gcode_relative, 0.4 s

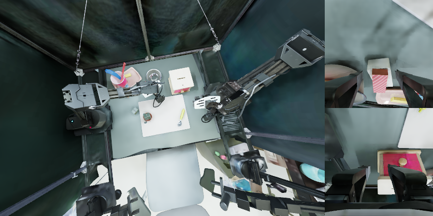R -3 -266 130, 50 1 -87, -1 100 0, 30. L 171 49 27, 41 20 -89, -47 88 -2, 54. Camera -122 3 715, 16 -3 -99, -20 -98 0

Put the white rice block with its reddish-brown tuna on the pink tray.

T1 G91 G1 X0.0 Y0.0 Z0.0 A0.0 B0.0 C0.0 S29.9
T2 G91 G1 X0.1 Y-0.3 Z-0.2 A0.0 B0.0 C0.0 S54.5
